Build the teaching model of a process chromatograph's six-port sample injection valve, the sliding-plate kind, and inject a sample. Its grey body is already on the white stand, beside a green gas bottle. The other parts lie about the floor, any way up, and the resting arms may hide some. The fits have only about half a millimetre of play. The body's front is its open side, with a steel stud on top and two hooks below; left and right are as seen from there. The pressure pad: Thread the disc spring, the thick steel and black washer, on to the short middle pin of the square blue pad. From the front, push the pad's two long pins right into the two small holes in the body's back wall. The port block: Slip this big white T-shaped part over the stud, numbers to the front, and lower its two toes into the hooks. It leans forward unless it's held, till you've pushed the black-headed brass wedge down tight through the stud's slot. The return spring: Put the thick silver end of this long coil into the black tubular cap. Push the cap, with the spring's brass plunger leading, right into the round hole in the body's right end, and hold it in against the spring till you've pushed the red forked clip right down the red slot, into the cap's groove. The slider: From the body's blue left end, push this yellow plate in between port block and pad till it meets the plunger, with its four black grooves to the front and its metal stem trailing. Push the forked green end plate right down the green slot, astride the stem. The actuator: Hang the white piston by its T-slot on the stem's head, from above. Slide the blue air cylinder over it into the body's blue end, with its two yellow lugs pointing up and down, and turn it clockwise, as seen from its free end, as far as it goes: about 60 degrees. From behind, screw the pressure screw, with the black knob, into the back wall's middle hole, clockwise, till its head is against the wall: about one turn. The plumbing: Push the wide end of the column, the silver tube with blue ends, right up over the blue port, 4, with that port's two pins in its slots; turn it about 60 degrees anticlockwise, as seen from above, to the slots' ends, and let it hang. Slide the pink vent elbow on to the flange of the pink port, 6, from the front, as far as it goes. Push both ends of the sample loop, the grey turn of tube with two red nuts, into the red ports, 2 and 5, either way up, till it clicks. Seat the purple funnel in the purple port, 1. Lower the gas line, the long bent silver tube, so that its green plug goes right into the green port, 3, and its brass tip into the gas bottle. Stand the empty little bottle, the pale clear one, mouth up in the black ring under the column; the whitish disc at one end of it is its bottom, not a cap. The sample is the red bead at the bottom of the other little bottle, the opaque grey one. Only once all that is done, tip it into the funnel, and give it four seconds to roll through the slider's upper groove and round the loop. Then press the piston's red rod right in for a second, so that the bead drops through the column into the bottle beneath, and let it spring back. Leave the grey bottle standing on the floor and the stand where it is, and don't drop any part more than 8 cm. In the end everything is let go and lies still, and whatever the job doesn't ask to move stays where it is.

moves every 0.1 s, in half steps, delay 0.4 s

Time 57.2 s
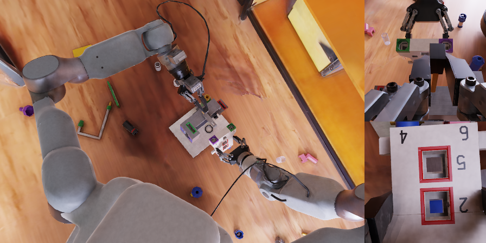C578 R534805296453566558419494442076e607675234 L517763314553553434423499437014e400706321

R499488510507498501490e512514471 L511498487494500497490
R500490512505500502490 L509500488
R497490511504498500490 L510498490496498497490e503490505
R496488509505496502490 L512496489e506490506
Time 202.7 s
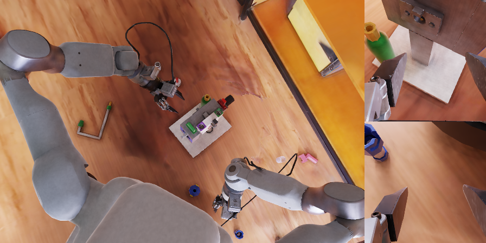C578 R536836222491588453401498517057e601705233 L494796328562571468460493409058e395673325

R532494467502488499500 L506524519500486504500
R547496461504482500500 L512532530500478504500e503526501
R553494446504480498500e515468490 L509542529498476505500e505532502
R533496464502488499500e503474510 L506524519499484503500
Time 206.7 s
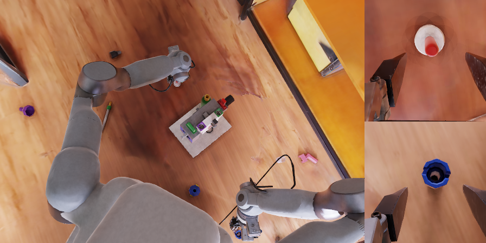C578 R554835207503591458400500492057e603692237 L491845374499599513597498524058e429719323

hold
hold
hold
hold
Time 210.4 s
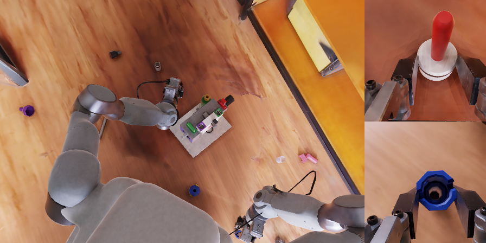C578 R553846201479586454409500542034e606699227 L490857377516569571598499479036e422732312

R500488500 L500488500
R500476500 L500476500
R504448511500506500490 L495442498500506500490
R507426521500514500490 L491414496500514500490
R508452548500526500490 L483428486499526503490
R509486566500534500490 L482452476499536503490
R512502548502522499490 L484480479498522501490e451476497
R514502547502522499490 L481480481501520502490e451478495
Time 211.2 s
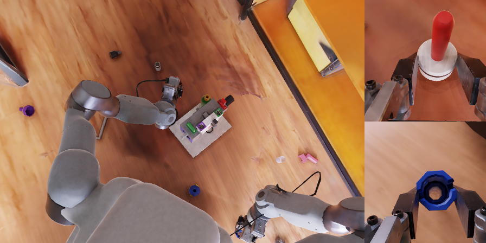C578 R554839203477586455410500545034e608694225 L488849376517569570597500477036e418728314

R508500557500534500490e500492504 L486472471501532502490
R514502547501522497490e499492510 L476482481500520504490
R518504545501520497490 L482476485504520503490
R511502558500532500490 L493468470504534500490
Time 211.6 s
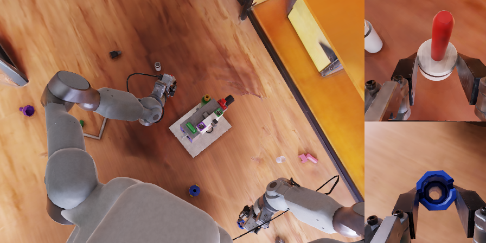C578 R555836213469586460420499560034e610689222 L485840373529570566591502459036e405718317

R513502545500522500490 L479480482502520504490
R513502545500522500490 L481480478504520503490
R509502559500532500490 L493466467507532501490
R512502543501522497490 L480480479504520503490
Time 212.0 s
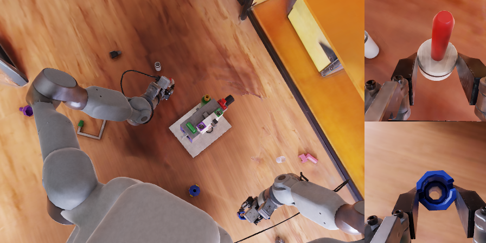C578 R556836223462586467434500575034e610688223 L482836368540569560581504442036e397712317

R514504542499522498490 L488478477505520502490e467480486
R512502555498532501490 L494468464510532501490e461474483
R514502542500522500490 L483482477506518503490
R511502542499522498490e498500508 L490482473506520503490
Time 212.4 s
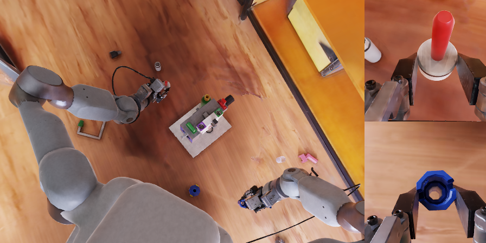C578 R557836234456586475449499586034e610689222 L478831364548568555570508429036e389705316

R510502556499532498490e498502508 L499466464511530503490
R511502542502520499490 L489478479506518503490
R513502545502522499490 L493478474508518502490
R510502561498532501490 L498468462514530501490
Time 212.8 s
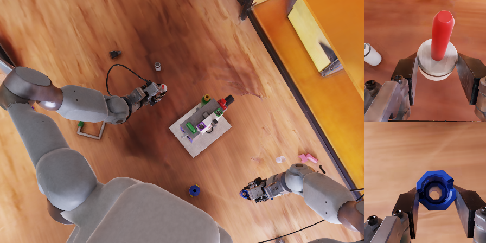C578 R559836244452586483465499594034e610689222 L477827358556566549556513418036e384701314

R511502542500522500490 L492480473508518502490
R510504543500522500490 L496480475510518501490
R510504556500532500490 L500470463515528503490
R511502542499520498490 L491482475509516504490
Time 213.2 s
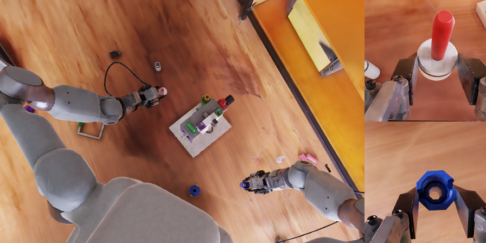C578 R560837254449586493484499599034e610690223 L476822352563564544540521411036e380697312

R508500544500522500490 L497480474511516503490e480490484
R509502559500532500490 L503470464518528504490
R510502543500522500490 L497482474510516501490
R508502544500522500490 L499482473513516502490
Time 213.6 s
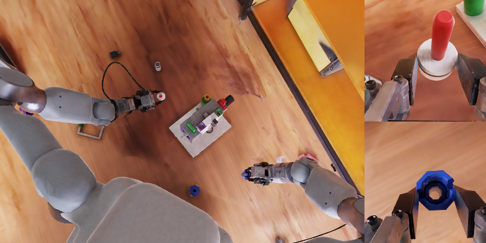C578 R562837265449586502503499600034e609692223 L474818346568562539525530408036e376693310

R509502559500532500490 L503474464521524505490
R506500545500520500490 L500482475511516503490
R506500545500520500490e495504512 L503480476511516503490
R509502559500532500490 L504474466521524505490
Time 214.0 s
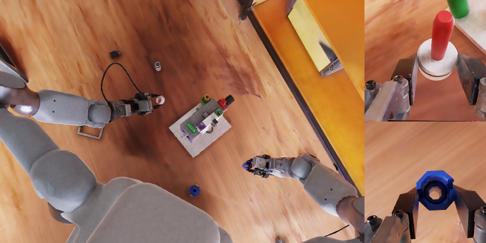C578 R564837274450586511521500598034e609693223 L475813341572560535511539409036e372691307

R507502542500522500490 L502482474513514502490
R507502542500522500490 L503484476513514502490
R511502558500532500490 L506476469522522506490
R505500543500520500490 L504484477514514504490
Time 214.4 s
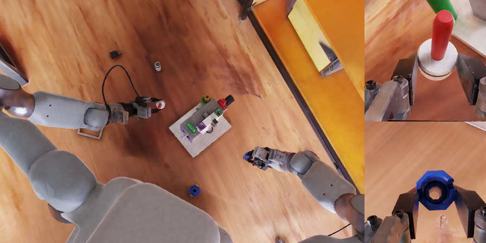C578 R565838285453586520539500592034e608695224 L475809335575559531496550414036e370688305

R506500545500520500490 L508482477514514501490
R510502561498532501490 L506478469523522505490
R504500545501522502490 L504484477514514504490
R504500545503522501490 L506484478514514504490
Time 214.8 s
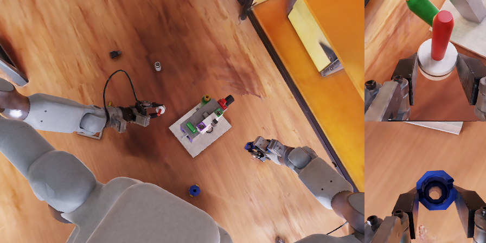C578 R567838295458586529556499583034e607697226 L476806329577558528483560422036e368686303

R513504557500532500490 L509480470524520507490
R503500544500520500490 L505486477514512504490
R504498545500522500490 L510484476514514504490
R513502557498534501490 L511482474524520507490
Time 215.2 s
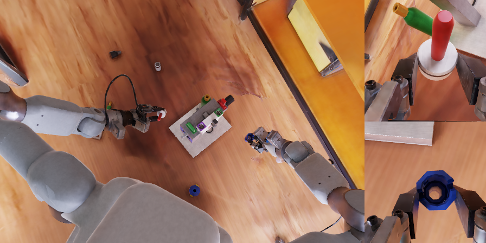C578 R569838305463586536569500572034e606699227 L477803324578557526472568432036e367685302

R502500545501520502490 L509486479515512503490
R504500545503520501490e486508521 L508488477514514504490
R515504558500532500490e482514526 L509486475523520508490
R504502541499520498490 L508488482515512506490
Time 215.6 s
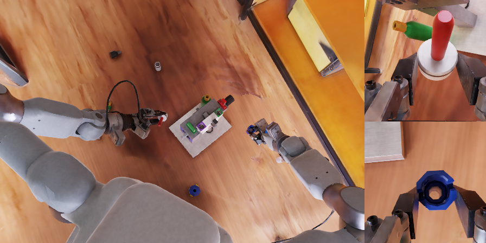C578 R571839315472586542583500556034e604702229 L478800320578557524461576447036e365684301

R504504541500520500490 L510488481516512505490
R512514551498530501490 L511486478525520509490
R504526541501520502490 L513486470525522509490e493500490
R500538516 L517484473525522509490e493502492
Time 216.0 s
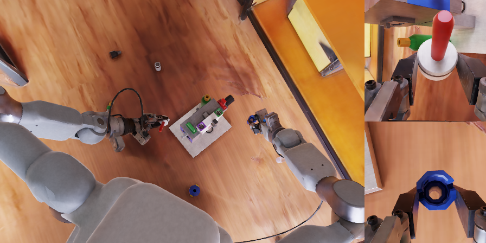C578 R572839326479586547591500541034e601705234 L480798315579557523453580463036e365683300

R506536494 L515488474526522511490
R503518496 L519486476528520510490
R502510499 L519488476526520511490
R500510500 L521490475525522509490
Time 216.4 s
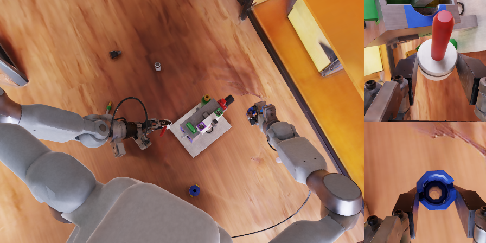C578 R573842334486586550596500528034e597710237 L482796311578559522443581485036e364683299

R497506499 L521490480528522510490
L519494481526522511490
L522492481526522511490
L521496484526522511490
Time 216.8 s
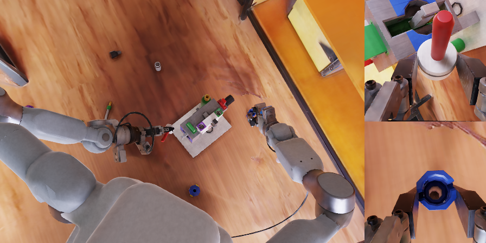C578 R574846334486586549596500527034e595713238 L485794306576561522436576511036e365684300

L523496483525522512490
L520498487525522512490
L516496491515514506490e505510504
L512498493513512507490e504512503
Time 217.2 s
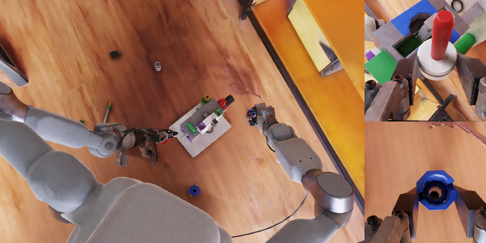C578 R574847334486586549596500527034e595713238 L489794303575563522434566537036e367685303

L511500496518514508490
L517498493517514507490
L514502492515514508490
L514502492515516508490
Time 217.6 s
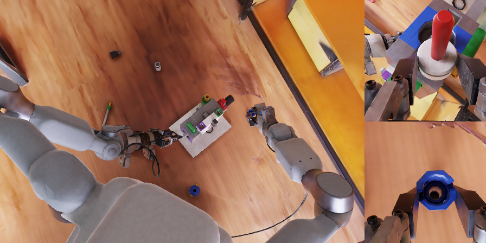C578 R574847334486586549596500527034e595713238 L492794301573565522436554554036e370688305

L513500495517516507490
L508500498511508503490
L504498498
hold
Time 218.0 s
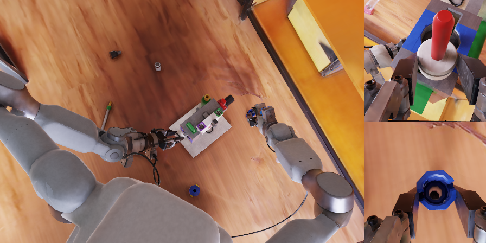C578 R573847334486586549596500527034e595713238 L495794300571566523439543567036e373690308

hold
hold
L499506498
L501512497
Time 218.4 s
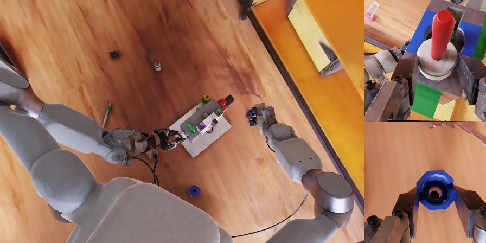C578 R573847334486586549596500527034e595713238 L496795300571566523442537572036e375691309

L499514498
L497510499
L497508499
L498508501
L498508501
L498510501
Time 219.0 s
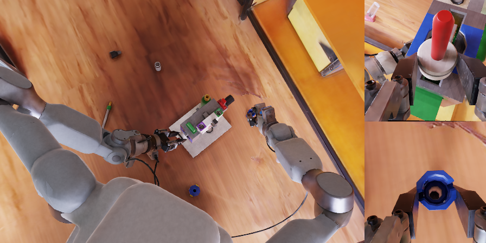C578 R573847334486586549596500527034e595713238 L497796299571566523442537573036e376692310

L498510501
L499512503
L499514503
L497514504
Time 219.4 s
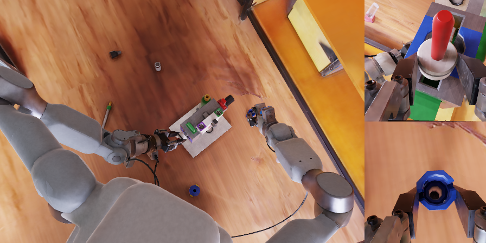C578 R573847334486586549596500527034e595713238 L497797299571566523442537572036e376692310

L496512505
L496510505
L496510505
L496510505
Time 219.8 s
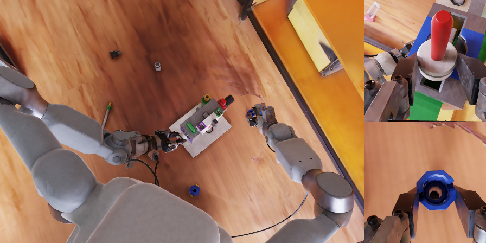C578 R573847334486586549596500527034e595713238 L497797299572566523442538572036e377693311

L496510505
L496510505
L496510505
L496510505
L496510505
L494510506
L496510505
L496510505
L494506506
L494504506
L493502504
L493500504
L495500503
L497500499
L497502499
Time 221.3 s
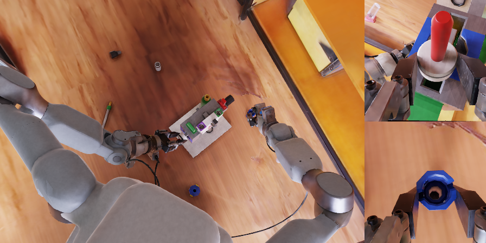C578 R573847334486586549596500527034e595713238 L497797299572566523443538573036e377693311

L497502499
L497502499
L496504497
L496504497
L495504498
L496504500
L496504500
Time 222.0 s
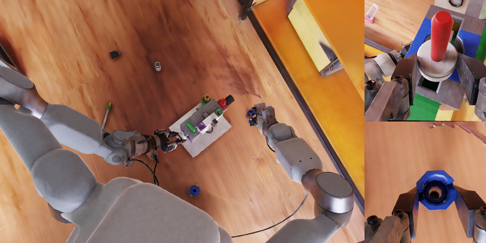C578 R573847334486586549596500527034e595713238 L496798299571566523442537573036e376693310

L496504500
L496504500
L497504499
L497502499
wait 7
L500504500499502503490
L501504502
L503504501
L503506501498502501490
L503508501
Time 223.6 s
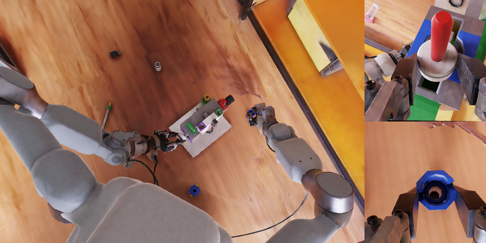C578 R573847334486586549596500527034e595713238 L496798299571566523442537573036e376693310

L501508502
L502506499
L502506499
L502504499
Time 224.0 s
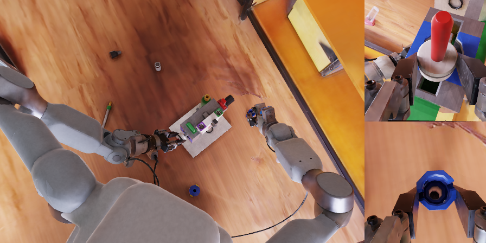C578 R573847334486586549596500527034e595713238 L496798299571567522443537573036e376693310

hold
hold
hold
hold
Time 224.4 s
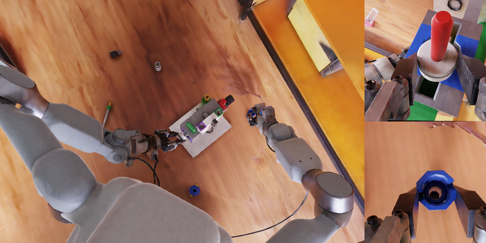C578 R573847334486586549596500527034e595713238 L496800299571567522443537573036e377693311

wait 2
L502504499
L502508499
L503512501
L501512502
L501510502
L501510502
L502508499
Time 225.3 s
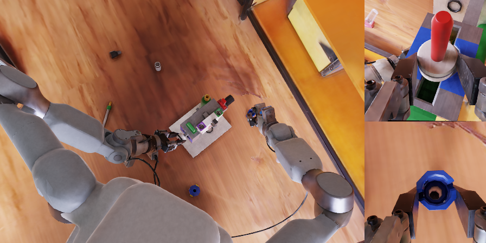C578 R573847334486586549596500527034e595713238 L496801299571567521443537573036e378694311

L502506499
L503506501
L501506502
hold
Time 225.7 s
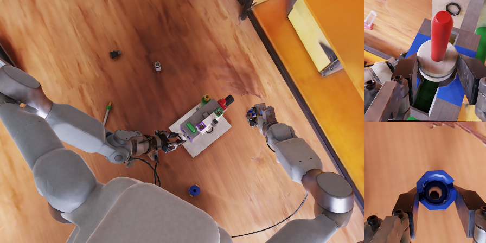C578 R573847334486586549596500527034e595713238 L496803299571567521443537573036e379695312

hold
hold
hold
hold
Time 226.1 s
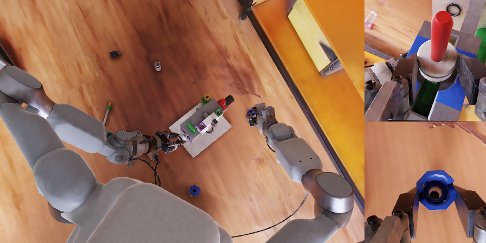C578 R573847334486586549596500527034e595713238 L497804299571567521443537573036e380696312

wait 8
R500500500500500500515 L500502500501500502516
R500500500500500500515 L500502500501500502516
R500500500500500500513 L498502501500500500513
R502498504500500500505 L503498505
R502498504 L503498505
R500498504 L503496505
R498496505 L503496505
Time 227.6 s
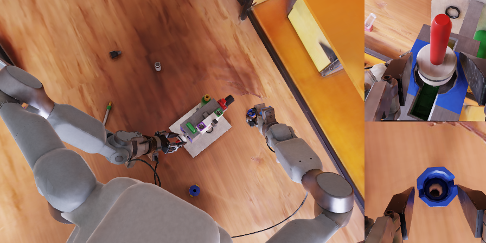C578 R573847333486586549596500527045e595713238 L496805298570568521443537573048e380696312

R499496503 L505494504
R502496504 L505494504
R502498504 L505494504
L505496504
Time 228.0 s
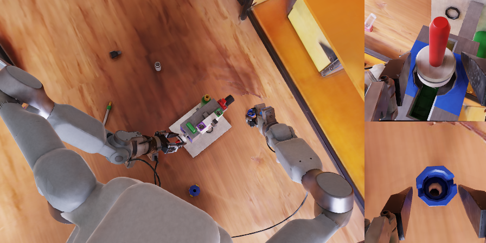C578 R574847333486586549596500527048e595713238 L496805298570568521442537573050e380696312

L505496504
L503496505
L502496504
L504496503
L505496504
L503496505
L502496504
L504496503
L505496504
R503496485503500501500 L494486501
R506494469504502500500 L483476498
R510502467516510500500 L466464491494496501500
R499508478527514504500 L454456486488490502500
R491514475515510503500 L470466491491492500500
R495512478515512503500 L484482491484488500517
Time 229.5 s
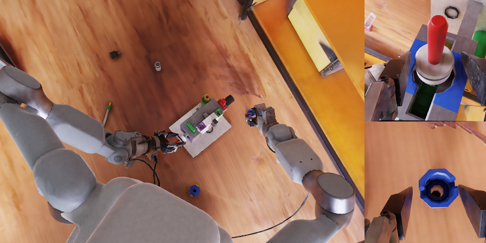C578 R574846333486585550596500527048e595714237 L495804298570568521442537573050e378695311

R498502492530516504500 L481490494474480503517
R496516472530518504500 L481488494472478504511
R499520469528518505500 L485486492471480502500
R500514475530518504500 L487488484471480502500
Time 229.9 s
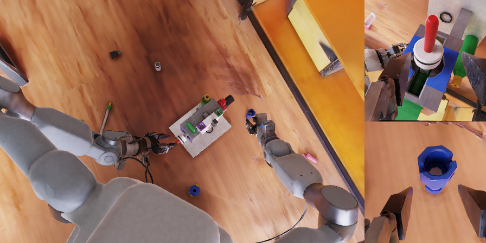C578 R574846330489576564598498519048e597717229 L487799296568571520437542566052e370688305

R501514477530518502500 L490490482474478503500
R495514482517510502500 L497494470471480502500
R500514487 L499498464469480501500
R507500501 L503506464470480500500
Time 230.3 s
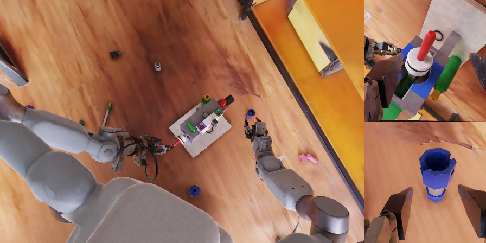C578 R574846328496558581600499506048e595725222 L481799292562577513426552544066e366684301

L507512462471480502500
Re499508482 L506516465470480503500
Re498508480 L504518470469480501500e507518505
R506504494 L504522475471480502500
